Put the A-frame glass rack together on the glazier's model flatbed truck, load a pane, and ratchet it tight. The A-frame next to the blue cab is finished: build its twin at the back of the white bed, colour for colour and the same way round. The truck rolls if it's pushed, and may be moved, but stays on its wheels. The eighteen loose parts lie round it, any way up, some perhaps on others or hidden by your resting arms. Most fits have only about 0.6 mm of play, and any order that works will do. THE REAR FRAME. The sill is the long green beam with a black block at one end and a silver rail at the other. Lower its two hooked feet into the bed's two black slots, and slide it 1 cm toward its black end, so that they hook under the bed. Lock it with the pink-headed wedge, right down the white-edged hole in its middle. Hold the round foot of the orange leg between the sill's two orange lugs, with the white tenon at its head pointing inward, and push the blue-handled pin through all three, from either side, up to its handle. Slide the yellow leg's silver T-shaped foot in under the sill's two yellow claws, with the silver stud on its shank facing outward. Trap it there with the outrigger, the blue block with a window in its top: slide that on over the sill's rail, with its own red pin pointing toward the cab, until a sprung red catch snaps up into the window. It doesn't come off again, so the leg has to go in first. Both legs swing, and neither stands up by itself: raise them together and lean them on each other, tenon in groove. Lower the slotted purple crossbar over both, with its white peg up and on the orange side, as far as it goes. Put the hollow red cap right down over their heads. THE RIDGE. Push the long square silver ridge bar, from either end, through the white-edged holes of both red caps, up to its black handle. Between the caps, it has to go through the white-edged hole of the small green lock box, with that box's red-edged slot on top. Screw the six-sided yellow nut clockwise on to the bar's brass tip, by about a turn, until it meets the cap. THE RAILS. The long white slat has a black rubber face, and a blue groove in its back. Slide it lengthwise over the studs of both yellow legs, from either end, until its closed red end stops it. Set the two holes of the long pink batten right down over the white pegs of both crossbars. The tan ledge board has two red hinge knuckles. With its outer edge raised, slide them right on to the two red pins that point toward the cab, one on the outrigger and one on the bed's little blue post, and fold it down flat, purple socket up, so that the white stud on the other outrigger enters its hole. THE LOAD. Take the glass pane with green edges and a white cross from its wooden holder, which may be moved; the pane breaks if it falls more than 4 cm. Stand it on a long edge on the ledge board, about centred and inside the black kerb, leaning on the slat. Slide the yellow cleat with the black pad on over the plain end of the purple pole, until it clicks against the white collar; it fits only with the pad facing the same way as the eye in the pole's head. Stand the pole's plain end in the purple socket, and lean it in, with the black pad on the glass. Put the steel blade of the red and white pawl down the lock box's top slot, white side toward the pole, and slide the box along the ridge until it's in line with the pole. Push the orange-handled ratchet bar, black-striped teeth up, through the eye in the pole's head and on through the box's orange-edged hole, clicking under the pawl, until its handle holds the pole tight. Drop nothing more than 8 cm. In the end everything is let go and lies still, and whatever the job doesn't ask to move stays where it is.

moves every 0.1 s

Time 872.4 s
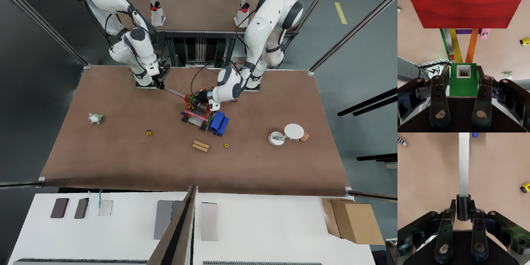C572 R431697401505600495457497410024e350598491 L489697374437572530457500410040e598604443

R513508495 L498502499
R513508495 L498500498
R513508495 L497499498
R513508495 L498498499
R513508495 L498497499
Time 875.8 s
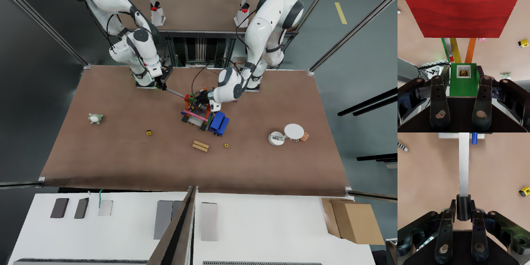C572 R435696399505600495457498410024e353597487 L490697373437572529458500409040e598604443

R490502504
R490502504
R491502504
R492502503
R493502503
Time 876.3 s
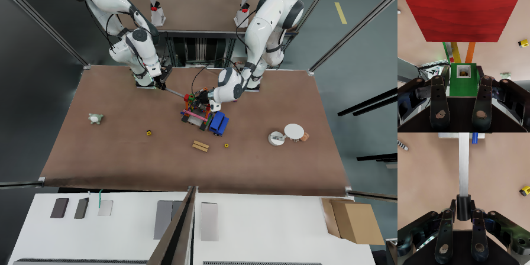C572 R434696400505600495457498410024e352597488 L490697373437572529458500409040e598604443

R494502502
R496501501
R497501501
R498501500
hold
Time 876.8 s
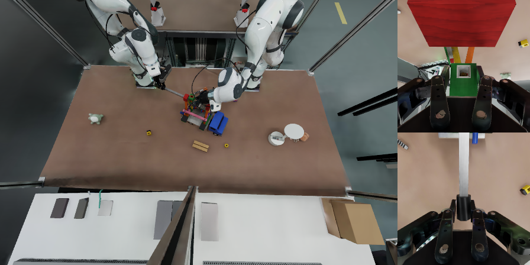C572 R433697400505600495457498410024e351598489 L490697373437572529458500409040e598604443

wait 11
R497503501499500500490
R496506502498500498490
R494508503497500497490
R494508503497500496490
R495506503498500497490
R497504502
R500502500
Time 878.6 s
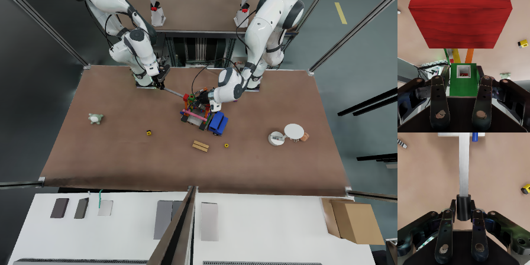C572 R431698402507600494457497410024e349599492 L490697373437572529458500409040e598604443

R503502498
R504501497
R504501497
R504501497
R504500497
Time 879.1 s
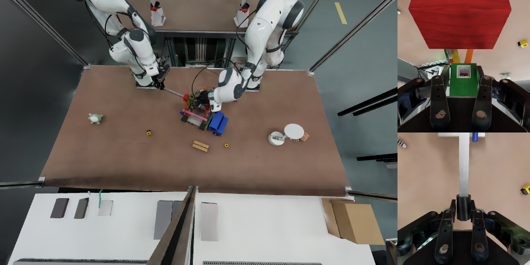C572 R431699402507599493457497410024e348599492 L490697373437572529458500409040e598604443

R504499498
R504499498 L499500502
R503499499 L499500502
R503498499 L499500502
R503498499 L499500502
R503498499 L499500502
R503498499 L499500502
R503498499 L499500502
R503498499 L496500503
R503498499 L494501505
R503498499 L493501506501501501490
R503498499 L490502507
R503498499 L488502509
R504498499 L487502510
R504498499 L487502510
R504498499 L487502510
R504498499 L487502510
R504498499 L487502510
R504498499 L487502510
R504498499 L487502510
R504498499 L487502510
R504498499 L487502510
R504498499 L487502510
R504498499 L487502510
R504498499 L487502510
R504498499 L487502510
R504498499 L487502510
R504498499 L487502510
R504498499 L487502510
R504498499 L487502510
R504498499 L487502510
R505498499 L487502510
R507498498 L487502510
R508498497 L487502510
R510498497 L487502510
R511498496 L487502510
R513498495 L487502510
R514498494 L487502510
R516498494 L487502510
R517498493 L487502510
R518498492 L487502510
R520498492 L487502510
R521498491 L487502510
R523498490 L488504510
R524498490 L488505511
R525498489 L487505510
R527498488 L487505508
R528498488 L486503508
R529498487 L486502507
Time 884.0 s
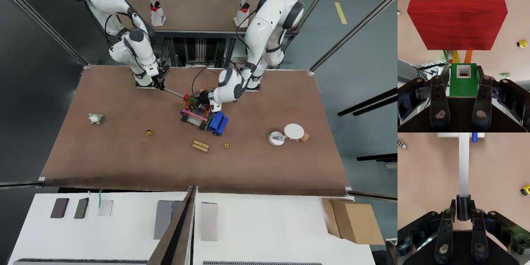C572 R431699401508599493457497410024e348599492 L490697372437572528458499409040e598604443

R530498487 L486501509
R531498487 L486499510502502501490
R532498487 L486499512502502501490
R533499487 L486500514502502501490
R533499487 L485501515502502502490
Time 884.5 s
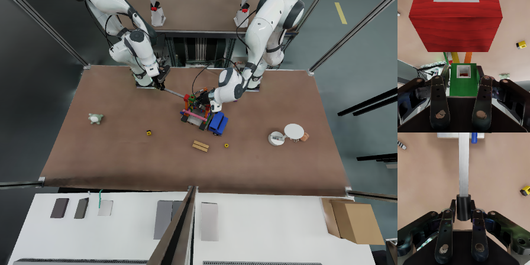C572 R431699401508599493457497410024e349598491 L491697372438573528458499409040e598604443

R532498487 L485503515502502502490
R532498487 L485504514502502502490
R532498488 L484505513502502502490
R532498488 L483504512502502502490
R532498488 L483503511502502502490
R532498488 L482502511502502502490
R532498488 L482500510502502502490
R532498488 L483499512502502502490
R532498488 L484499513502502502490
R532498488 L484500513502502502490
R532498488 L484502513502502502490
R532498488 L484502513502502502490
R532498488 L483502513502502502490
R532498488 L484502513502502502490
R532498488 L484502513502502502490
R532498488 L483502513502502502490
R532498488 L484502513502502502490
R532498488 L483502513502502502490
R532498488 L484502513502502502490
R526498490 L483502513502502502490
R520499493 L483502513502502502490
R514499495 L484502513502502502490
R509499497 L483502513502502502490
R504499499 L484502513502502502490
R501499501 L484502513502502502490
R498499502500500500490 L484502512502502502490
R498499501 L485502511502501502490
R497499501 L485501510502501501490
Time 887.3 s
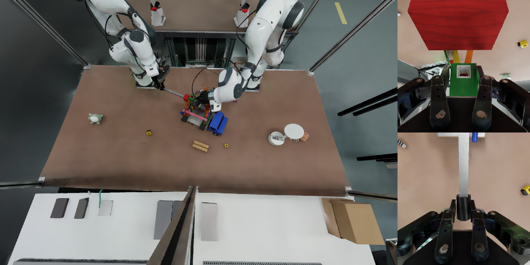C572 R431699401508599493457497410024e349599491 L491697372438573529457499410040e598604443

R495499502 L486501509502501501490
R492499503 L489502507
R490499505 L491503505
R489500505 L495503500
R489500505 L498503497
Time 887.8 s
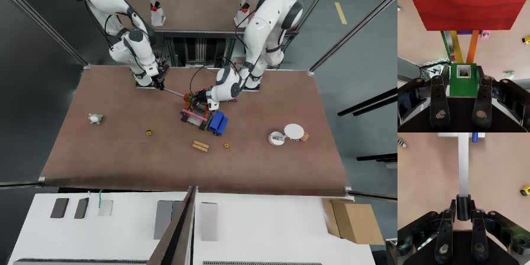C572 R430699401508599493458497409024e348599492 L487697376437572530456499410040e598604443

R490500504 L499503496
R491500504 L501503496
R492501504 L501502497
R492501504 L502502498
R492501504 L503502498
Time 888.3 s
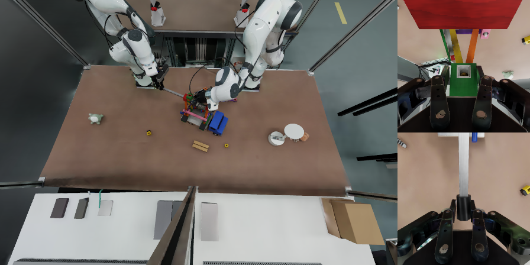C572 R430699401509599493458497409024e347599493 L486697375437571531456500410040e597604443

R493501504 L503502498
R493501503 L503502498
R494501503 L503502499
R495501502 L502502499
R496502501 L502502499
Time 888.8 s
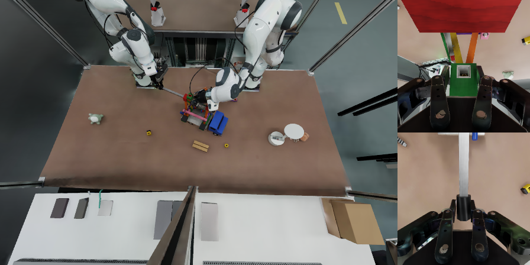C572 R428699402509599493457497410024e346600494 L487697375437571531456500410040e597604443

R497502501 L501502499
R498502500 L501502499
R498502500 L501502499
R498502500 L501502499
R498502500 L501502500
R498502500 L501501500
R498502500 L500500500
R498502500
R499502500
R499502500
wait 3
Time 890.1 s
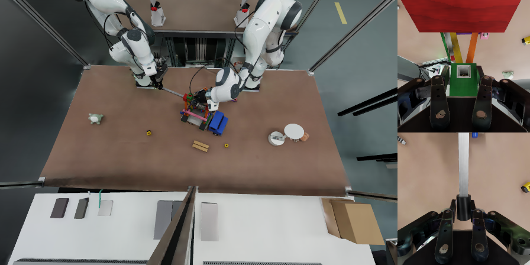C572 R428699402508599493457497410024e346600494 L487697375437571531456500410040e597604443

hold
R502500500
R503499501
R503499501
R502498501
R502498500
R502498500
R502498500
R502498500
R502498500
R502498500
R502498500
R502498500
R502498500
R502498500
R502498500
R502498500
R502498500
R502498500
R502499500
R502499500
R502499499
R502499499
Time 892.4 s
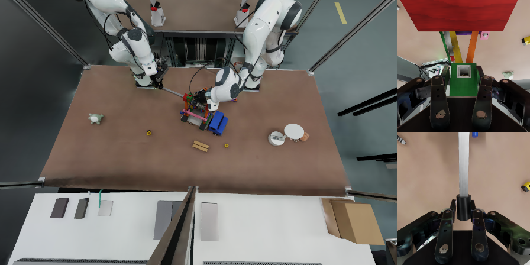C572 R428699403507600493457497410024e346600494 L487697375437572531456500410040e597604443

R502499499
R502499499
R502499499
R502499499
hold
L501500501
L502500502
L502500502
L502500502
L502500502
L502500502
L502500502
L502500502
L502500502
L502500502
R504501499 L502500502
R506501498 L502500502
R507501497 L502500503
R510501496 L501500503
R512502495 L501500503
R512502495 L501500503
R513503495 L501501504
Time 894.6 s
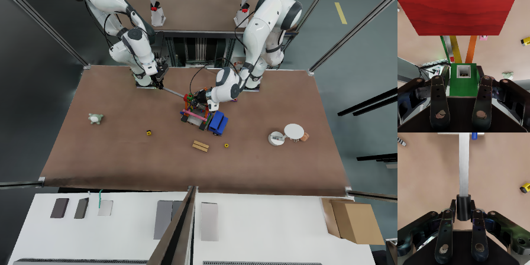C572 R429698402507599493457497410024e347599493 L487697374438572530456500410040e597604443

R513503495 L501502505
R514503495 L500502504
R515503495 L499502503
R516503494 L499501503
R517503494 L498499502
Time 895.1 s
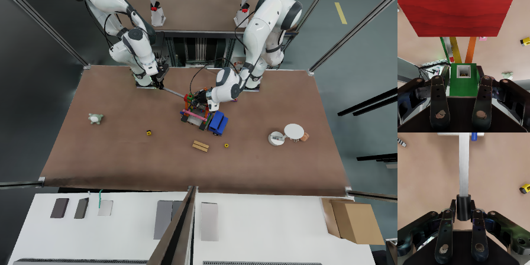C572 R429698402507600493457497410024e348599493 L487697374438572530456500410040e597604442

R518504494 L499498503
R519504494 L498497505
R520504493 L498497507
R521504493 L499498509
R500500500500500500490 L500500500500500500490
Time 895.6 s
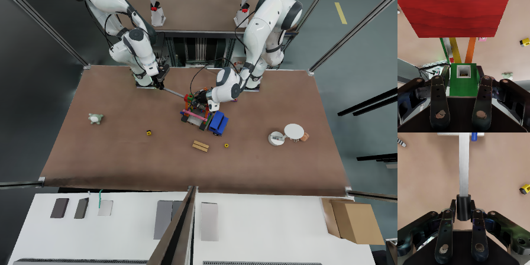C572 R430698401507600493458497409024e348599492 L488697374438573530456499410040e597604443

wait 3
R497500501
R494500503
R492500504
R489500505
R486500507
R486500507
R486500507
R488501506
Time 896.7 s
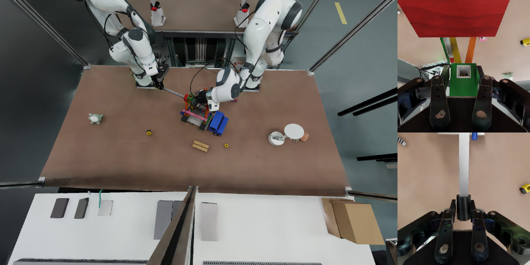C572 R429697401507600494458497409024e348599492 L488697374438573530456499410040e597604443

R488501506
R488502506
R488502506
R489502506
R491501505
